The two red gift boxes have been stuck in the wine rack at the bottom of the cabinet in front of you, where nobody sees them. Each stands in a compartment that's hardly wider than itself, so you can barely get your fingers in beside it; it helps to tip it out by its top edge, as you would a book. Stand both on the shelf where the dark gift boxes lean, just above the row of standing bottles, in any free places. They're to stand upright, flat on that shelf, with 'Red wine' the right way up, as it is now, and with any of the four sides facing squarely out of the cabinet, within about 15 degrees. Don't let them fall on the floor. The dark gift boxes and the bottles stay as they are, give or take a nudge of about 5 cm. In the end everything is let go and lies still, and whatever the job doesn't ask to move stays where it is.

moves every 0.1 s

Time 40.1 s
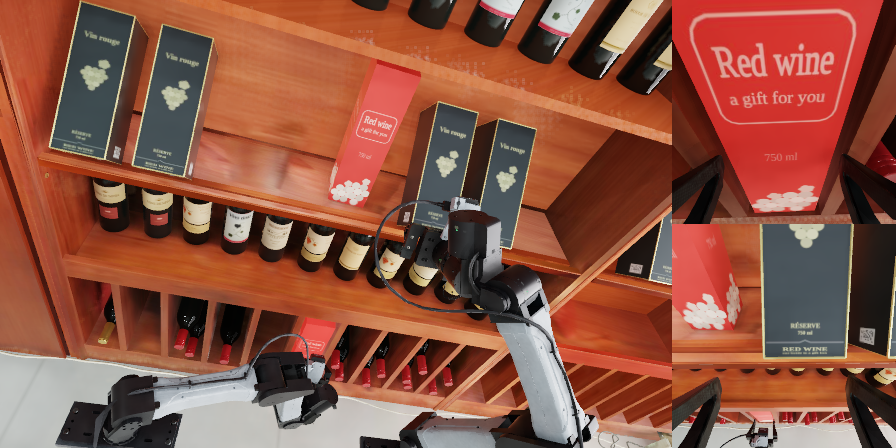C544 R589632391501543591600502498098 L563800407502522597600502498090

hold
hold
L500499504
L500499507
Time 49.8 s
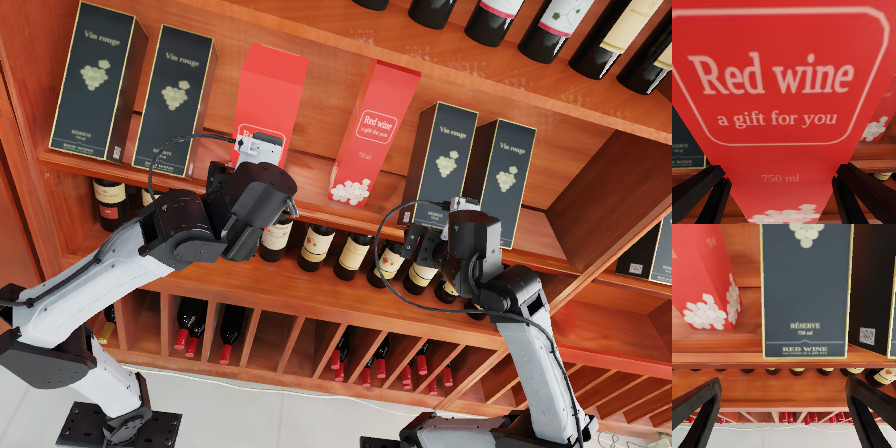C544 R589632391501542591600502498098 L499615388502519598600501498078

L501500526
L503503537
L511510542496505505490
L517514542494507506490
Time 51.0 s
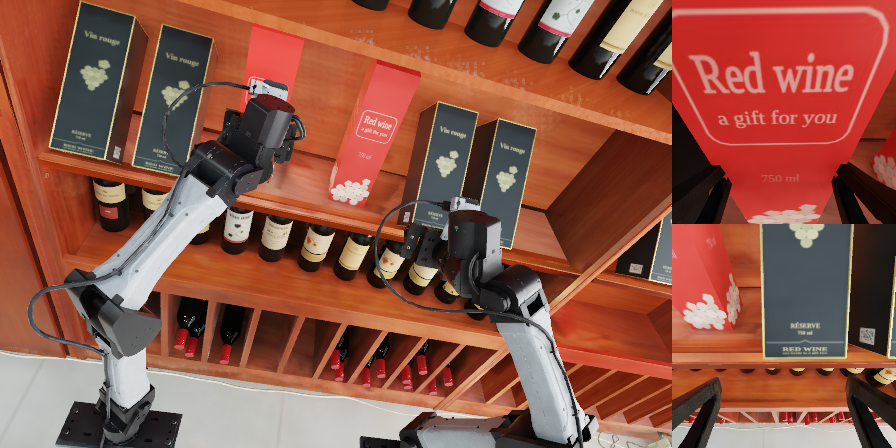C544 R589632391501542591600502498098 L497616427497522598600500503077

L510519522499506500490
L510529521496505502490
L511534516495505502490
L509529511496504501490
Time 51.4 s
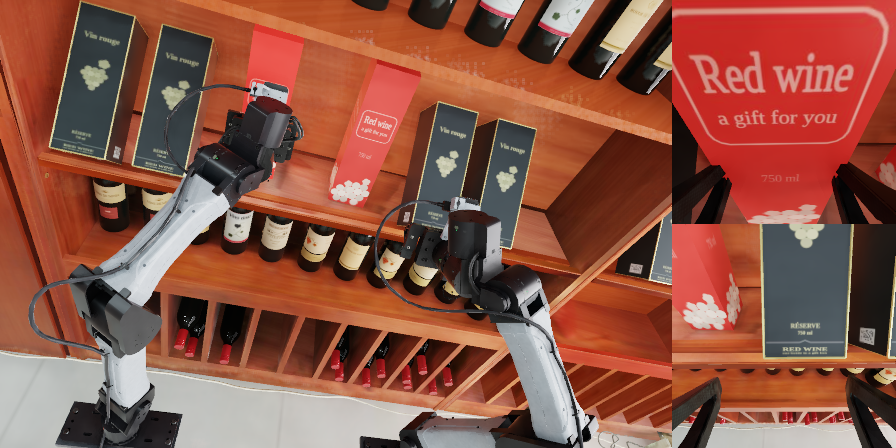C544 R589632391501542591600502498098 L498620432498521598600500502077

L506524505497504501490
L503517501499503500490
L501509497500503500490
L501504496500503500490
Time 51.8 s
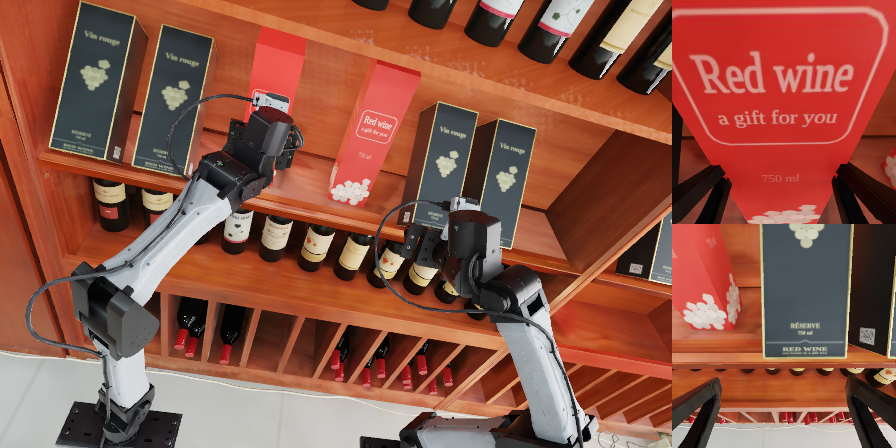C544 R589632391501542591600502498098 L499626434499523597600501501077

L501503497499503500521
L502504498499503500521
L502503498499503500517
L502505499499503500500
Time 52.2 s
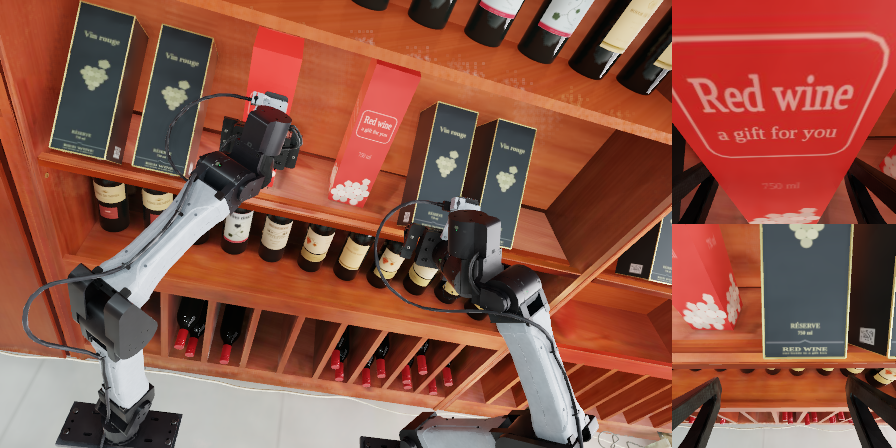C544 R589632391501542591600502498098 L499625433499522597600501500097

L503507500499503500500
L503508501
L503507500
L502504498
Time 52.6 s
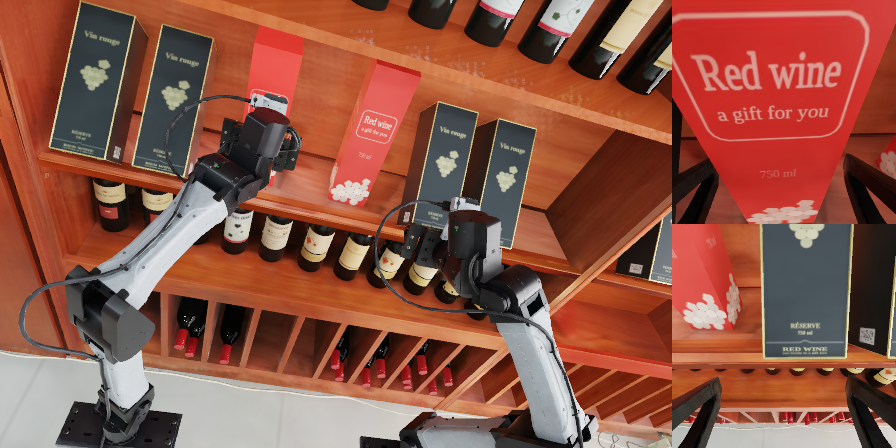C544 R589632391501542591600502498098 L499626433502523597600500498097

L501503488
L500500477
L500497465
L501496458
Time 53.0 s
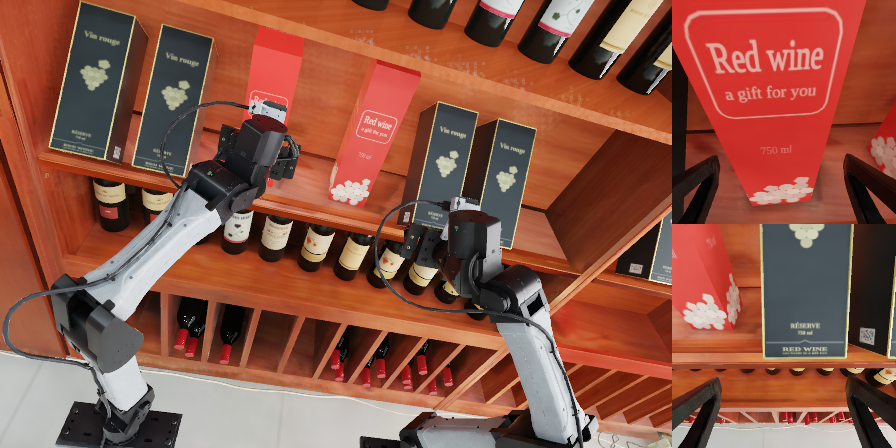C544 R589632391501542591600502498098 L500626425504523597600501495097

L500498465
L500500470500496499500
L501503476499495499500
L502505479499495500500
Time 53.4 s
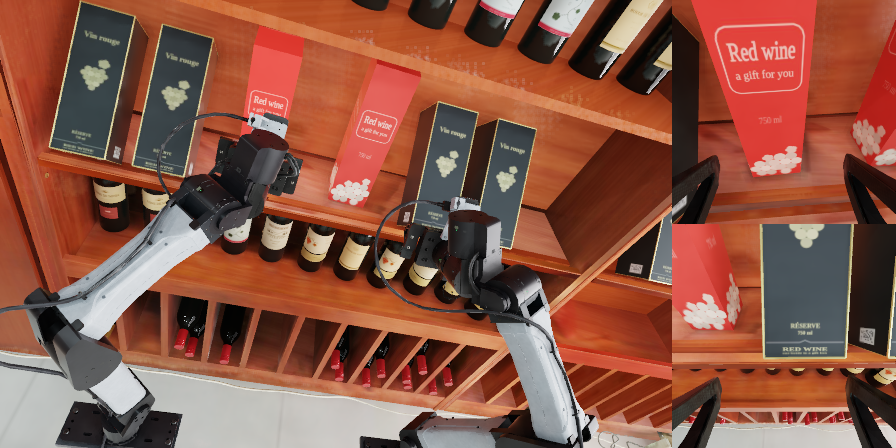C544 R589632391501542591600502498098 L502625414506523597600502494097

L500503482499495499500
L499503486499495499500
L499501488500495499500
L499501490500495499500
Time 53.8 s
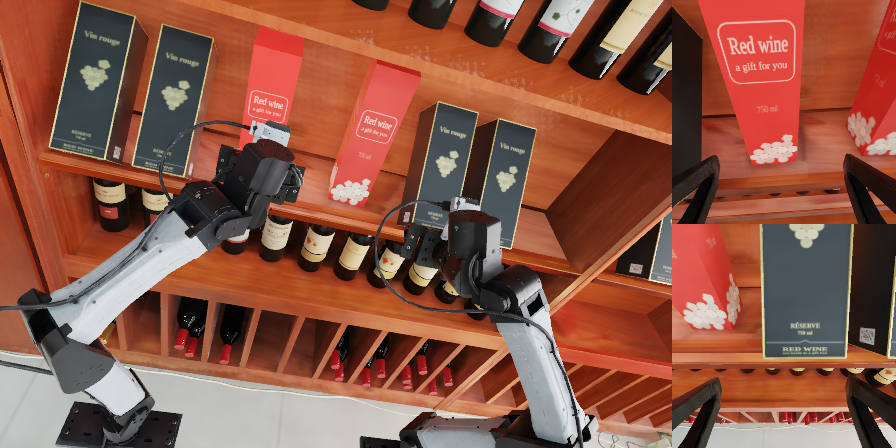C544 R589632391501542591600502498098 L502625410505523597600502495097

L499501490500496499500
L499501491500496498500
L500501490500496498500
L500502491500496499500
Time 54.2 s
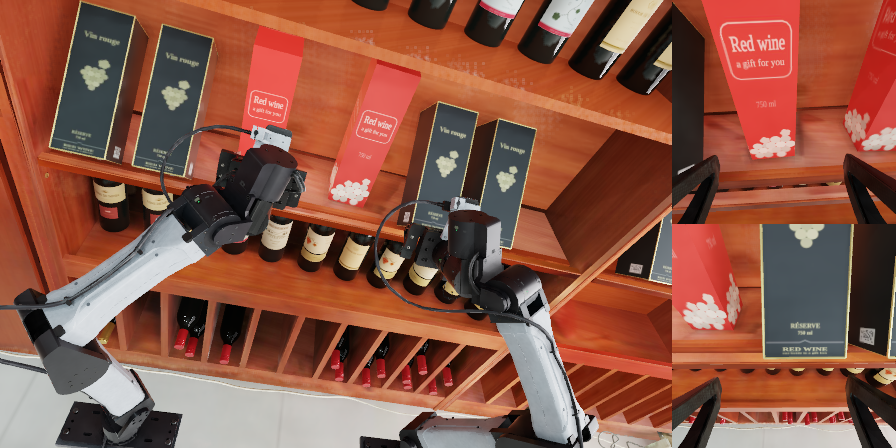C544 R589632391501542591600502498098 L503625407504523597600502495097

L499501494500496499500
L498501497500496499500
L498501498500497499500
L498501499500497499500
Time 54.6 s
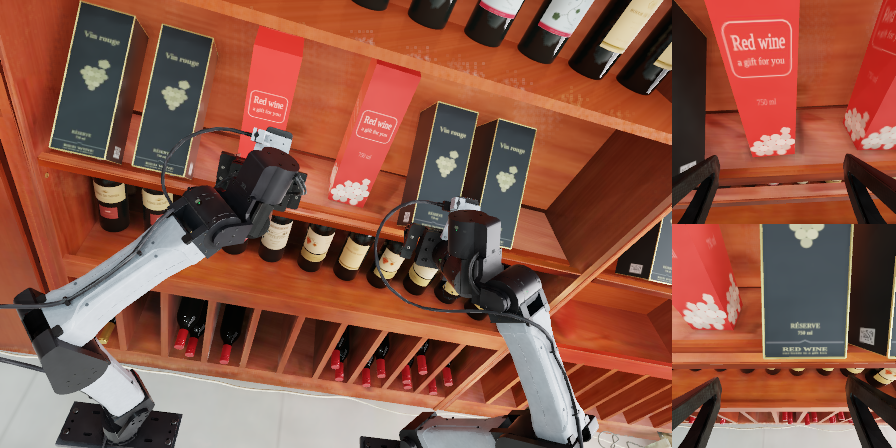C544 R589632391501542591600502498098 L503625406503523597600502496097

L499501499
L499501499
hold
hold
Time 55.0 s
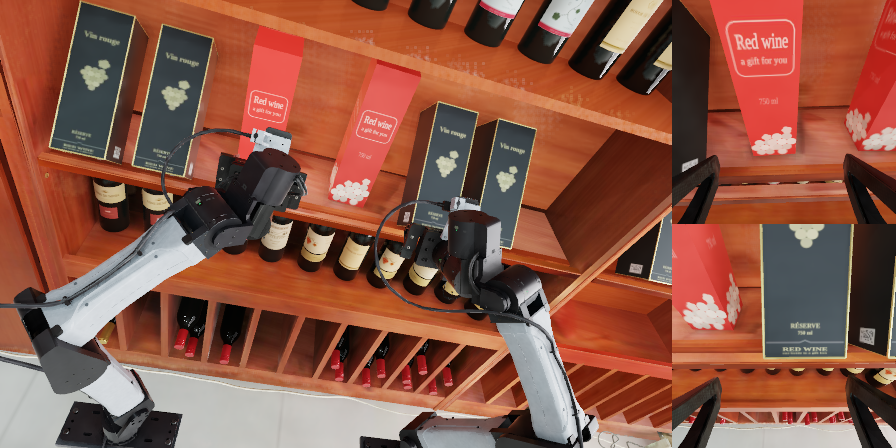C544 R589632391501542591600502498098 L503625405502523597600501498097

hold
hold
hold
hold
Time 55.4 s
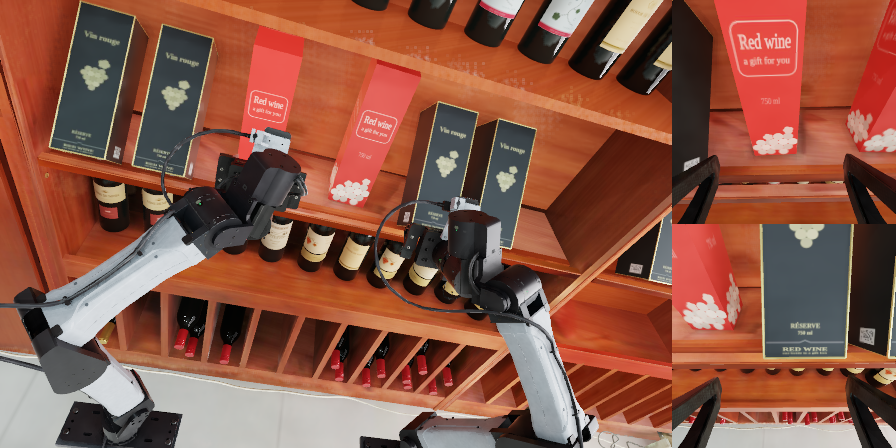C544 R589632391501542591600502498098 L502625405501523597600501499097

hold
hold
hold
hold
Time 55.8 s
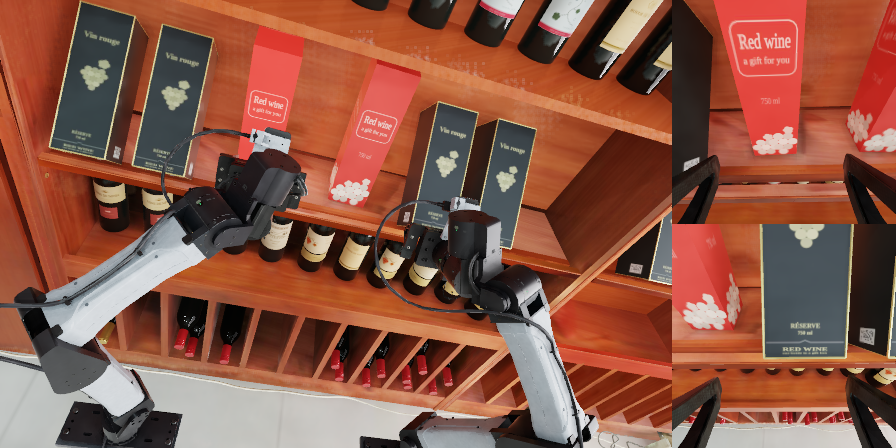C544 R589632391501542591600502498098 L502625405501523597600501499097

hold
hold
hold
hold
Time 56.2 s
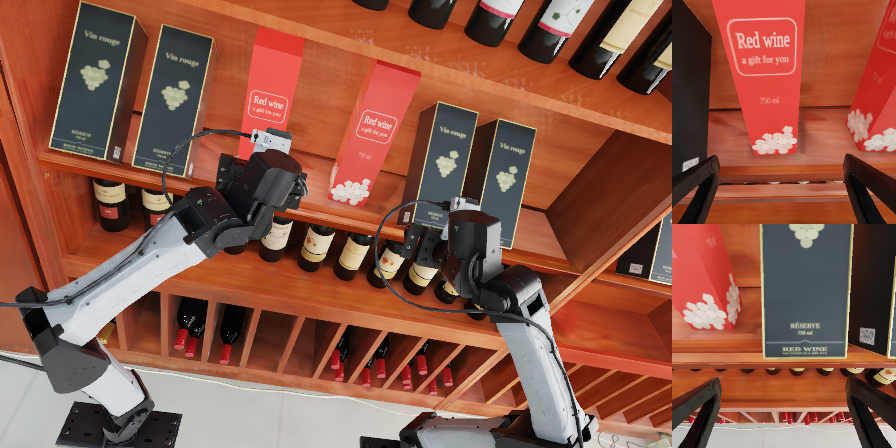C544 R589632391501542591600502498098 L503625406501523597600501499097

hold
hold
hold
hold
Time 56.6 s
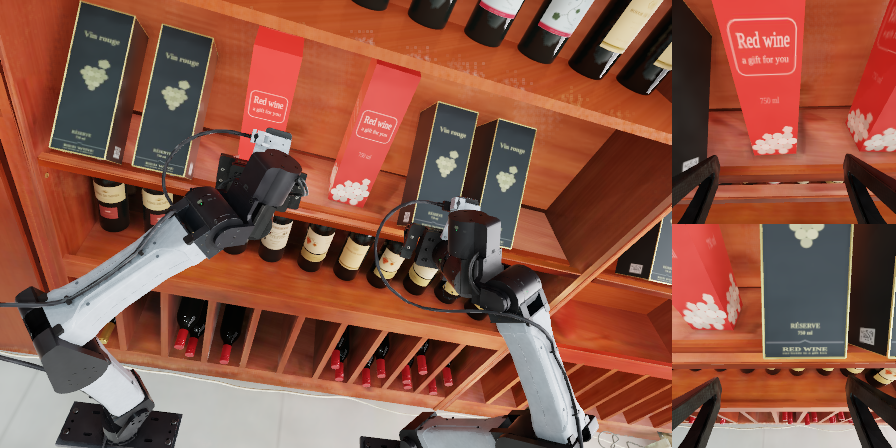C544 R589632391501542591600502498098 L503625406501523597600501499097

done
